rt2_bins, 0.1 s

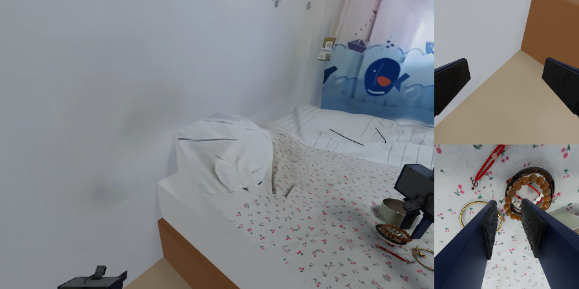R 523 -543 88, 1 0 -100, 100 7 1, 25. L 572 388 -200, 73 1 -68, 1 -100 -1, 86. Base. Camera 107 -1 561, 90 0 -44, 0 -100 0

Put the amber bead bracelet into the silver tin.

0 128 128 126 128 128 128 183 128 128 128 128 128 128 0 128 128 128
